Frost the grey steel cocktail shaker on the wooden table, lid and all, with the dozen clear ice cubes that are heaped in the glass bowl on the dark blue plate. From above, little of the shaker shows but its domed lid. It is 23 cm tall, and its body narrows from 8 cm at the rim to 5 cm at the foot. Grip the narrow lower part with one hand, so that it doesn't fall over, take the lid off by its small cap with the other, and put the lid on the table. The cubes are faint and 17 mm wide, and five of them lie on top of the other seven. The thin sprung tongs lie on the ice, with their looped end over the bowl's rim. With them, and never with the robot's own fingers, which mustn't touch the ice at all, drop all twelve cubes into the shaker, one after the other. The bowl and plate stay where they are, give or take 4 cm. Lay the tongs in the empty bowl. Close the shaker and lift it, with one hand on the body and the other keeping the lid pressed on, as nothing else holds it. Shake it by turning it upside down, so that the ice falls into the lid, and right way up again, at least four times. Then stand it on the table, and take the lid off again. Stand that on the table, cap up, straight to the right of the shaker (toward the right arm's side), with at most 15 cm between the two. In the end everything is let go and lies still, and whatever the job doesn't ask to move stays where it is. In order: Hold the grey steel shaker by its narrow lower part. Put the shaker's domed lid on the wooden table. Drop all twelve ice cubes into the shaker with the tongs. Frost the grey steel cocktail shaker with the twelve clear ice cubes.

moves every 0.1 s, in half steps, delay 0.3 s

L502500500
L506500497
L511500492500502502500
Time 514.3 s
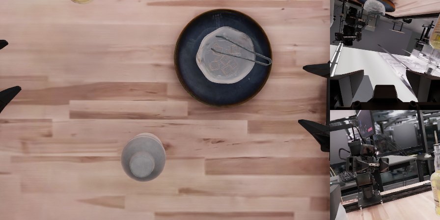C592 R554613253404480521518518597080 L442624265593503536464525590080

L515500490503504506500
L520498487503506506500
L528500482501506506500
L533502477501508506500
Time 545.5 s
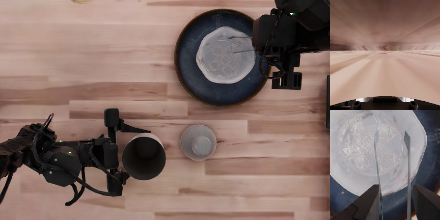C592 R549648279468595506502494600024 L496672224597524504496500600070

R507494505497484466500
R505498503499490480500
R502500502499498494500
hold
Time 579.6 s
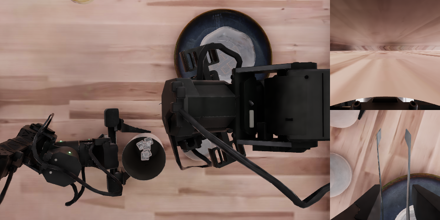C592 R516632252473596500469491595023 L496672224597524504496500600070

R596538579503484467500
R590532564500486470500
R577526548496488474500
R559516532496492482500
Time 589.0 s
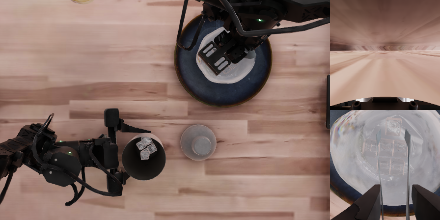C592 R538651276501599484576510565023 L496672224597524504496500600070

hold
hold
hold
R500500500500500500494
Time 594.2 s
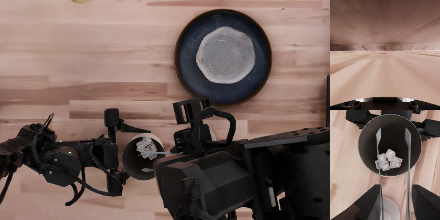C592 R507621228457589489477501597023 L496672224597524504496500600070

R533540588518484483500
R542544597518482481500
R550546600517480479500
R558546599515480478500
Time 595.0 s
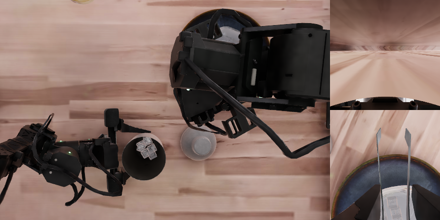C592 R521635261478597500456490589023 L496672224597524504496500600070

R570532553497480482500
R563526544496482484500
R553520531496486486500
R539516521497488490500
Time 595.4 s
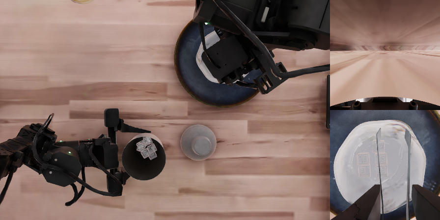C592 R535642276492600500442496581023 L496672224597524504496500600070

R524508511497494494500
R509504505
hold
hold
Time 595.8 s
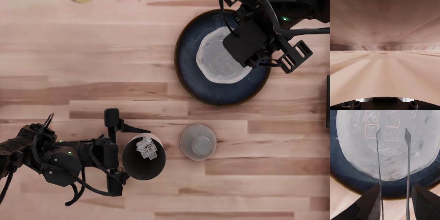C592 R544646282500600496435502576023 L496672224597524504496500600070

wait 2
R498524502
R497568505
R499582506
R501548504
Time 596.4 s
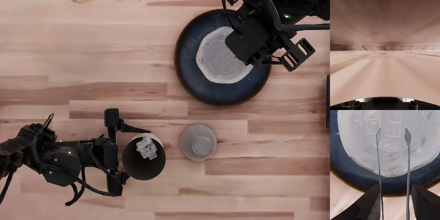C592 R546647282501600496434503575023 L496672224597525504496500600070

R500512502
hold
hold
hold
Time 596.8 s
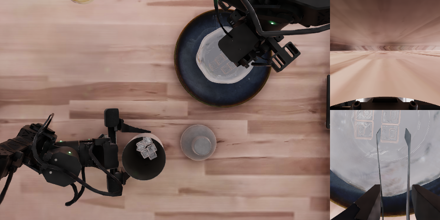C592 R545658283500600496434503575023 L496672224597525504496500600070

hold
R500498500500500500494
R500500500500500500494
hold
hold
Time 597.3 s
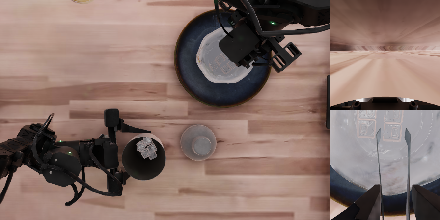C592 R545658283501600496434504575023 L496672224597525504496500600070

hold
hold
R500488500
R500476500498500502500
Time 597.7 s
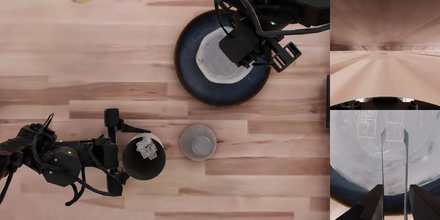C592 R546658283501600496434504575019 L496672224597525504496500600070

R498468502499500506500
R502468500
R500470500499498504500
R502478500
R502476502495500505500
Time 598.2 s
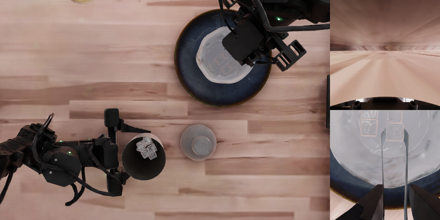C592 R546653283499600495434503575019 L496672224597525504496500600070

R502472502493500507500
R505470503491500509500
R505470503493500511500
R502474502493500509500
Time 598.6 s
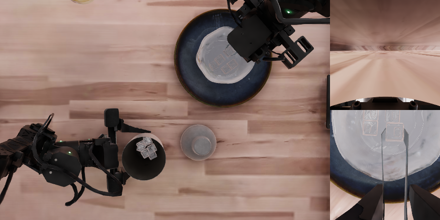C592 R546648284496600493434503575019 L496672224597525504496500600070

R500486500
R500496500
hold
hold
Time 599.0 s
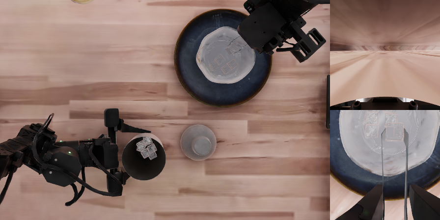C592 R546643284490599488434502575019 L496672224597525504496500600070

R487494494
R452480476499500508500
R408464450498500514500
R377448418493500519500
R363438384487498522500
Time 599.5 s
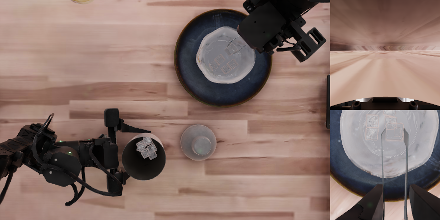C592 R544642283489599487433502574019 L496672224597525504496500600070

R369434355483496523500
R386434338479496521500
R413440341478496515500
R443454365481496511500
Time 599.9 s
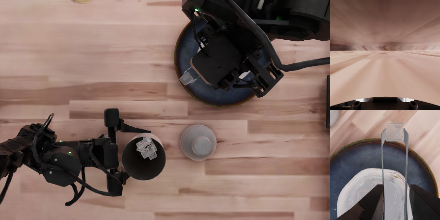C592 R520632265476596482433497574019 L496672224597525504496500600070

R470472413489496506500
R489490465
R497498494
hold
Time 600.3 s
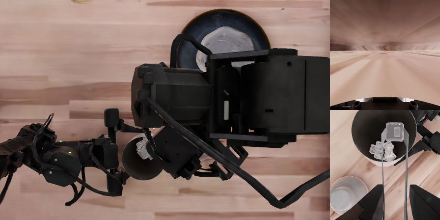C592 R505622236468590469431500572019 L496672224597525504496500600070

hold
hold
R500500500500500500504
hold
hold
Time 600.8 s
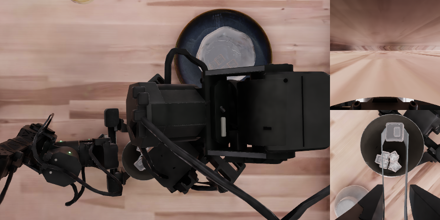C592 R504621233468589468430501572019 L496672224597525504496500600070

hold
hold
hold
hold
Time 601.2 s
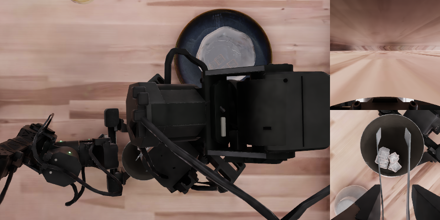C592 R504621233468589468430501572022 L496672224597525504496500600070

hold
R503504510500502500500
R515516536505504495500
R534534570513508490500
R556546595520510485500
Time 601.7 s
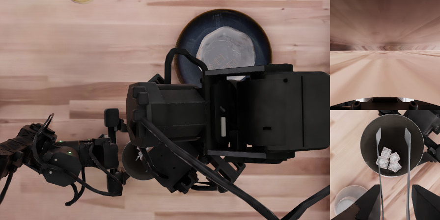C592 R504621233468589468431501572022 L496672224597525504496500600070

R578558610522510481500
R595562616521510479500
R612566609521510475500
R619564596518510473500
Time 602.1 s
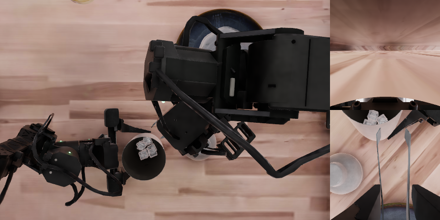C592 R510626245472593476434500575022 L496672224597525504496500600070

R618558578514508474500
R607548560511506476500
R586536540507504481500
R553522521505500489500
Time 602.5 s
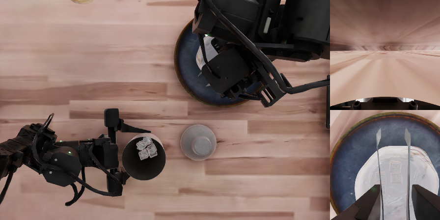C592 R535640269489599492440500580022 L496672224597525504496500600070

R521508507
R504502501
hold
hold
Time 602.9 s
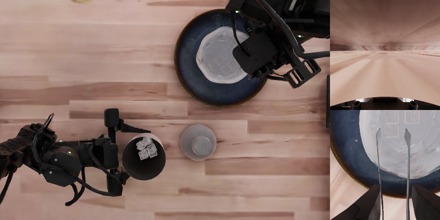C592 R549646276500600496441503581022 L496672224597525504496500600070

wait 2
R498524502
R499570504
R500582502
R502548500
R500512500
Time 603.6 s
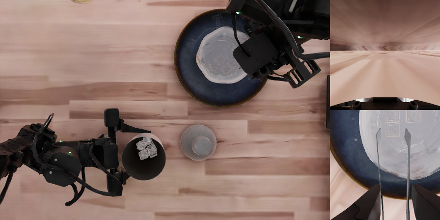C592 R550649277500600497441503581022 L496672224597525504496500600070

hold
hold
hold
hold
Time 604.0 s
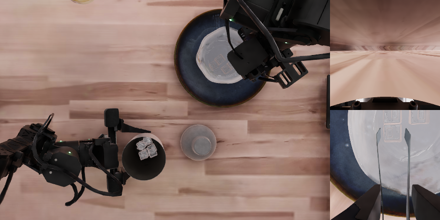C592 R550658277500600497441502581022 L496672224597525504496500600070

R500500500500500498494
R500500500500502498494
hold
hold
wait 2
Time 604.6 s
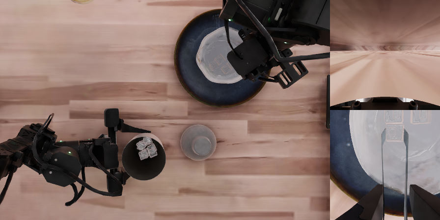C592 R550658277500600496441503581019 L496672224597525504496500600070

R500488500
R500476500
R500470500
R502468500
R500468498
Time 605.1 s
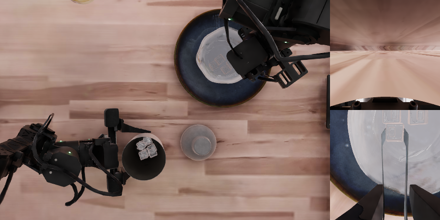C592 R549656277500600497441503581019 L496672224597525504496500600070

R500468498
R500478500
R500478500
R500474500
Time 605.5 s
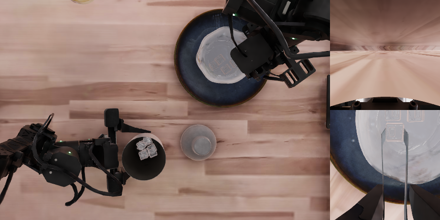C592 R550650277501600496441503581019 L496672224597525504496500600070

R500470498
R500470498
R500470498
R500468498
